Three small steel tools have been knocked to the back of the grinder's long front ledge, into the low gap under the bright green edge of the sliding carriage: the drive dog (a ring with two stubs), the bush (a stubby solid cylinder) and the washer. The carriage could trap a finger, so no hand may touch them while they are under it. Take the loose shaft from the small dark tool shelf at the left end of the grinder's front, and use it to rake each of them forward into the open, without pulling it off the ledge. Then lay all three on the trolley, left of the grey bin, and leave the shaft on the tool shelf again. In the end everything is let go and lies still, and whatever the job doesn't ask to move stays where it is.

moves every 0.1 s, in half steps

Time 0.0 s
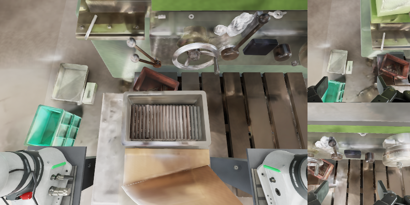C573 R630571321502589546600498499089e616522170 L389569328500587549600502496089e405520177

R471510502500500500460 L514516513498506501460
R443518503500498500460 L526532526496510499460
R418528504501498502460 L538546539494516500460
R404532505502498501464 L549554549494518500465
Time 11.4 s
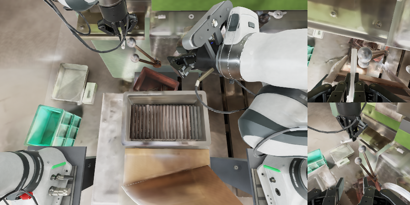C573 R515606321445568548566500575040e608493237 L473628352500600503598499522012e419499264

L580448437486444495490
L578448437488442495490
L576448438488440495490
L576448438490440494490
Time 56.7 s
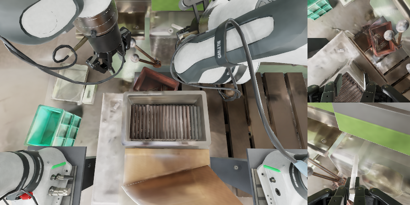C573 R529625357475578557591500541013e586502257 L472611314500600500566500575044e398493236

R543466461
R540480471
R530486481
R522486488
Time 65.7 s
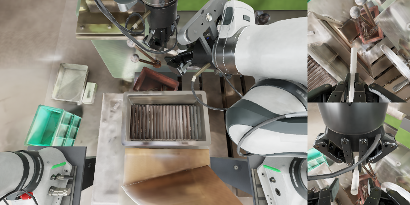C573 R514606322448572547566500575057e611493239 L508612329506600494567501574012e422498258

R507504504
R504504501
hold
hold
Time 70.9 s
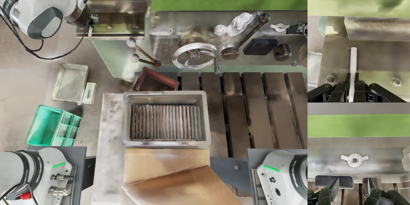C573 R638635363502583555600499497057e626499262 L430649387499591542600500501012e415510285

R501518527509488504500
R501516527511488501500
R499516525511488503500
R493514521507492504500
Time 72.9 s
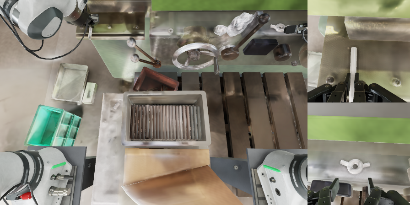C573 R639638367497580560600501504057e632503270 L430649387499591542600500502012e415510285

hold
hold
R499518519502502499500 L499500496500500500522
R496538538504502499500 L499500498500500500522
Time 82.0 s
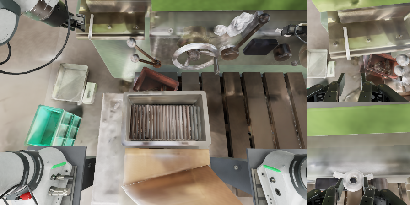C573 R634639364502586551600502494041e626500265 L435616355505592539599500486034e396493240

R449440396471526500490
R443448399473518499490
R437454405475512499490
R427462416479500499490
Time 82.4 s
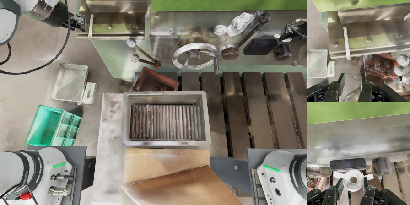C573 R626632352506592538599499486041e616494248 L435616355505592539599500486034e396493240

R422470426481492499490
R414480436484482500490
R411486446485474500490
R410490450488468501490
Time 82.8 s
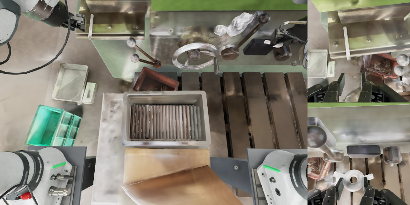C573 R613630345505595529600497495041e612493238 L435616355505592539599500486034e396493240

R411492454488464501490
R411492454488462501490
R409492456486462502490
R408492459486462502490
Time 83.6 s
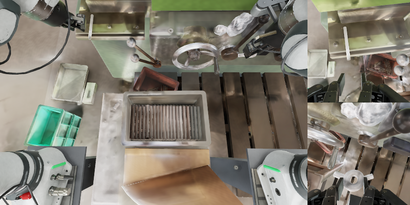C573 R586629334500599516595495531041e611493233 L435616355505592539599500486034e396493240

R397492466486462504490
R397494464488464503490
R396496462488464503490
R396500460488466503490
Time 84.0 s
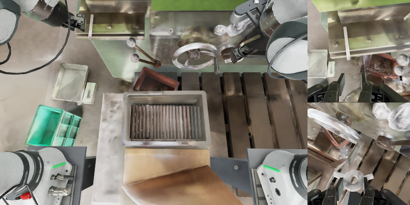C573 R573627329499599512588495547041e610493232 L435616355505592539599500486034e396493240

R395504458488468503490
R397506456488470503490
R396508454491472505490
R398510453491474505490
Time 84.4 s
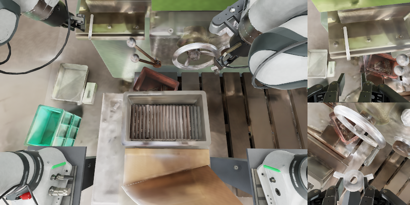C573 R562627324499600509582496557041e609493233 L435616355505592539599500486034e396493240

R398510451491476505490
R399510449491476505490
R397508449493478504490
R396508447492478502490
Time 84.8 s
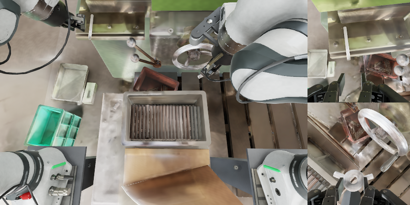C573 R549628317499600508574496567041e606493235 L435616355505592539599500486034e396493240

R398508445492480502490
R398510447492480502490
R401510448492480502490
R401512448494480500490
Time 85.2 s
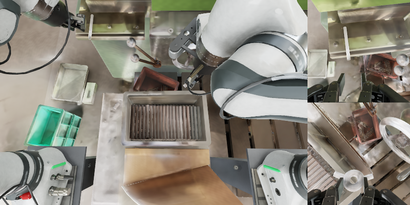C573 R534629309498600506565497576041e603494237 L435616355505592539599500486034e396493240

R403512450494480500490
R403512448493478498490
R403512450493478498490
R403512450493478498490
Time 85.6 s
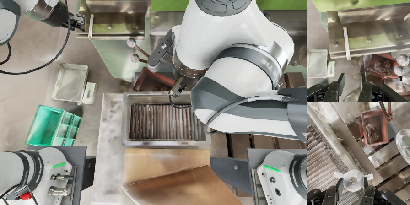C573 R521629302498600505556497583041e600494241 L435616355505592539599500486034e396493240

R401512450494478500490
R401512448494478500490
R403512448493480498490
R402514446493480498490
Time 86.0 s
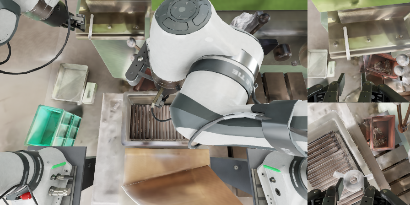C573 R508630296499600504547497588041e595496247 L435616355505592539599500486034e396493240

R400514446493480498490
R400516444493478498490
R402516444493478498490
R402516444493478498490
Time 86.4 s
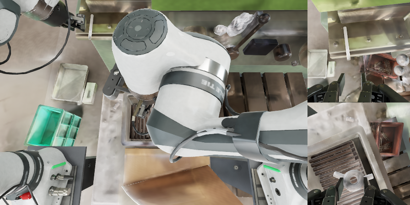C573 R495630289499600504537497593041e590499252 L435616355505592539599500486034e396493240

R402516444493480496490
R402516444493480496490
R400518444493480496490e431542535
R401520442493478496490e430544532
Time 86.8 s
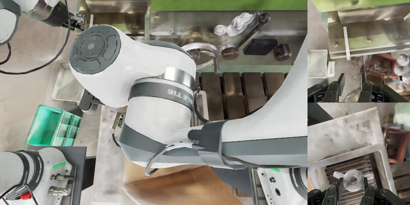C573 R482630282500600503527497596041e583503257 L435616355505592539599500486034e396493240

R402522444493478496490
R404530445495478495490
R407538449495478497490
R413554453495482497490
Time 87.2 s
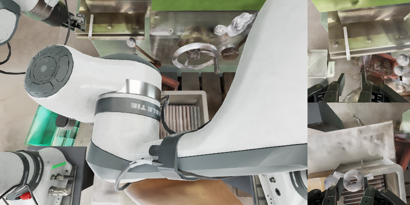C573 R469632275500600502517498599041e574509261 L435616355505592539599500486034e396493240

R419570456495484497490
R433586460495486497490
R444598463497490497490
R457608470497494497490
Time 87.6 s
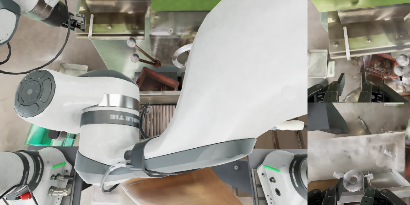C573 R461641271501600501510499599041e566517264 L435616355505592539599500486034e396493240

R465612477
R469616479
R474614480499498502490
R478586481
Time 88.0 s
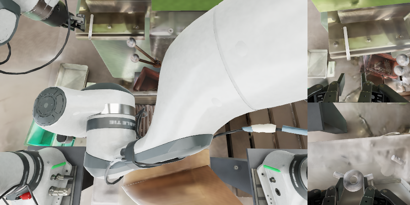C573 R459655270502600501510499600041e559525267 L435616355505592539599500486034e396493240

R482578480
R483568482
R485566481
R486560481
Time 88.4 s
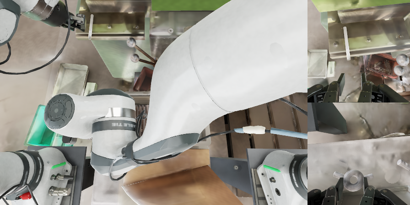C573 R457663270502600500510500600041e556530268 L435616355505592539599500486034e396493240

R489556482
R489550482
R491544484
R491542484
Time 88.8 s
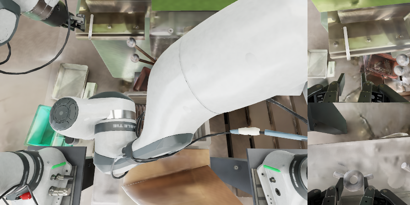C573 R457668270502600500510500600041e554533268 L435616355505592539599500486034e396493240

R493540483
R493542483
R495542483
R495536483
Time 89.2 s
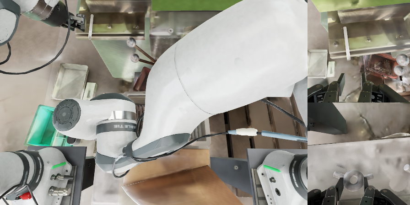C573 R457671270502600500510500600041e553535269 L435616355505592539599500486034e396493240

R496530485
R496524485
R496522485
R495522483
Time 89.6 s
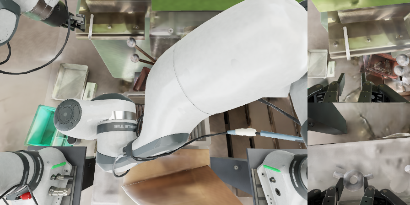C573 R457672270501600500510500600041e552536269 L435616355505592539599500486034e396493240

R495522483
R498520484
R497514488
R499506496
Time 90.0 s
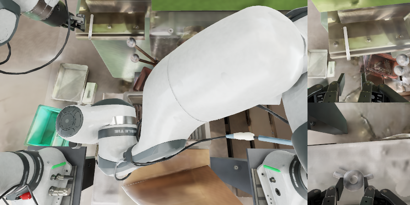C573 R456674267501600501509499600041e551537267 L435616355505592539599500486034e396493240

hold
hold
hold
hold
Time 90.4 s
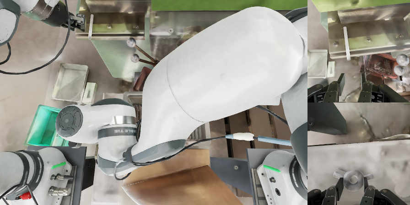C573 R456674268501600501509499600041e551537267 L435616355505592539599500486034e396493240

hold
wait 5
R501500498498500501514
R501500498498500501510
R504454501498500501510
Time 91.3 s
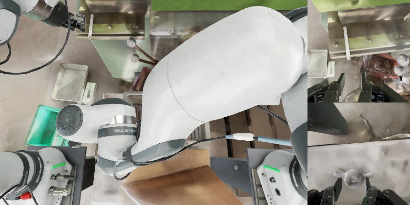C573 R456674268501600500510500600049e551536267 L435616355505592539599500486034e396493240

R509408502
R514364505
R527336507502498499500
R544328515503500497500
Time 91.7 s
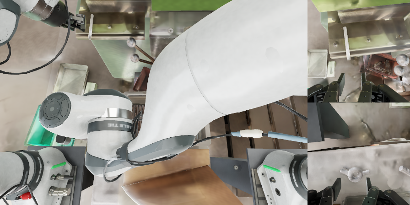C573 R453658269498600499512502599051e556529267 L435616355505592539599500486034e396493240

R558334522503502497500
R570366535504504499500
R576396543504506501500
R581428555506508500500
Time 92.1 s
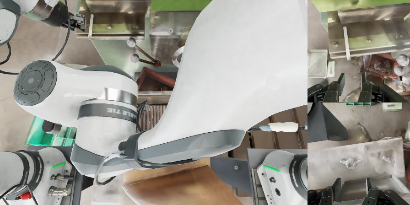C573 R458638275496600500517501599051e567517264 L435616355505592539599500486034e396493240

R584448558504510501500
R581462561505512505500
R577468562506512507500
R576474564506512509500
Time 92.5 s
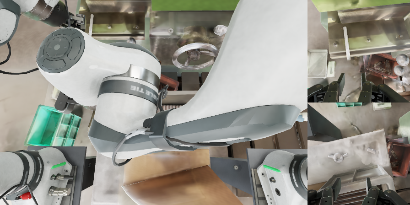C573 R467633286493600502525500597051e575510264 L435616355505592539599500486034e396493240

R576474564506514509500
R574474567506514509500
R575474569506514509500
R573474569506514509500
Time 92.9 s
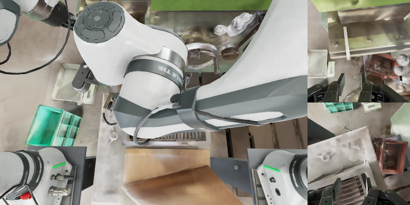C573 R475631297489599504534500594051e581506263 L435616355505592539599500486034e396493240

R573474569508514508500
R571474570508514508500
R570474568508514508500
R570474568509514510500
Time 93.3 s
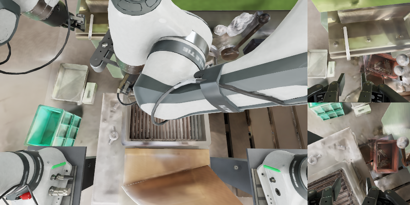C573 R483629307485599507542500591051e586503262 L435616355505592539599500486034e396493240

R570476568507514511500
R570476568508514508500
R570478566508514508500
R569480564511514509500
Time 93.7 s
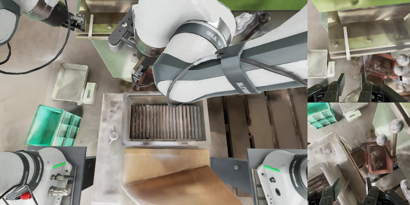C573 R492627321480597512552501585051e591501261 L435616355505592539599500486034e396493240

R569482562511514509500
R573486561511514511500
R573486561513514511500
R575490561514514513500
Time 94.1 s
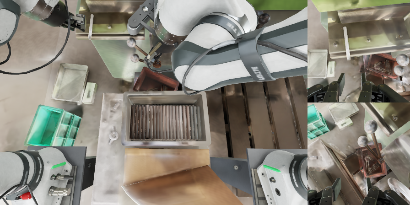C573 R501626332475595518561501580051e594500260 L435616355505592539599500486034e396493240

R576492558516514512500
R575496556518514514500
R575498554518514514500
R574498552518514514500
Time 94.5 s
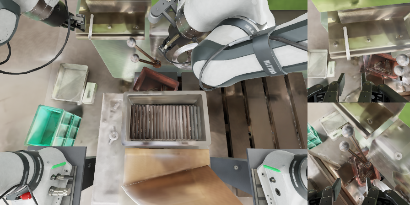C573 R512627343469591528568501573051e597500261 L435616355505592539599500486034e396493240

R574498552518514512500
R571500555518514512500
R567502556518514514500
R558510559518514514500
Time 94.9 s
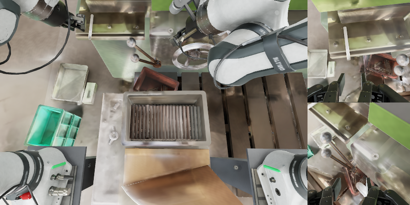C573 R523626353466585540576500566051e598500263 L435616355505592539599500486034e396493240

R548520562518516514500
R526520541513510509500
R501530535510508508500
R484532533508508508500
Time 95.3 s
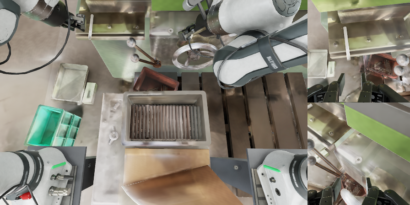C573 R530629361464580549581500559051e596503268 L435616355505592539599500486034e396493240

R479532537508508508500
R479526531507504504500
R477524529507502502500
R474522528506502500500
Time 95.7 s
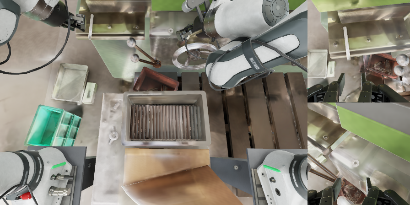C573 R529633365464577553584501555051e592507273 L435616355505592539599500486034e396493240

R473518524
R473518522506500500500
R476516519
R479516520506500498500
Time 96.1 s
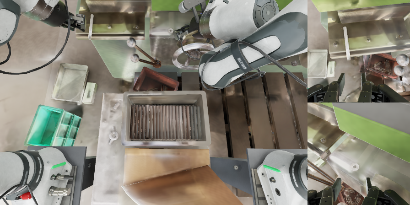C573 R527635367464576554585502553051e589509275 L435616355505592539599500486034e396493240

R481516520
R478514518506498498500e480522518
R481510514
R482508509
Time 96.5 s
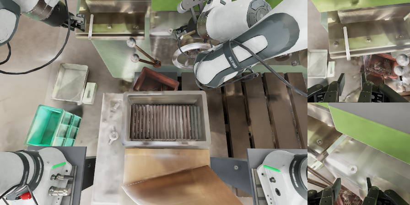C573 R526637370466575557586501551051e586511276 L435616355505592539599500486034e396493240

R483506505
R484502502
R484500500
R484500500
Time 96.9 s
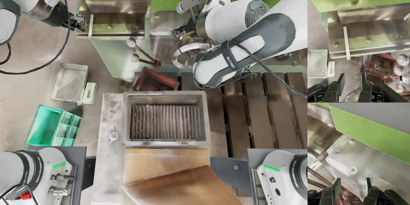C573 R525637370465575557586500552051e586512277 L435616355505592539599500486034e396493240

R487502499
R492502500
hold
hold
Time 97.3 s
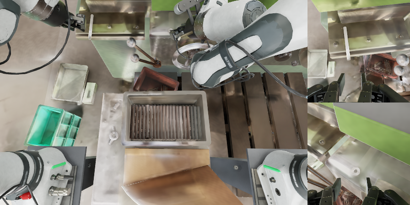C573 R524638370465575557585500553051e585512277 L435616355505592539599500486034e396493240

hold
hold
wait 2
R490516515500500500489
R483528528500500500490
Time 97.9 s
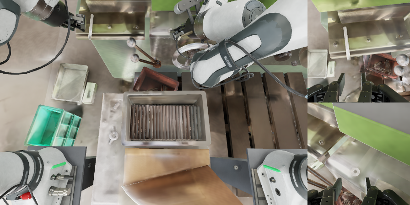C573 R524638371465574557585500553044e585513278 L435616355505592539599500486034e396493240

R478534533500500500492
R477538535
R478536535
R482530532
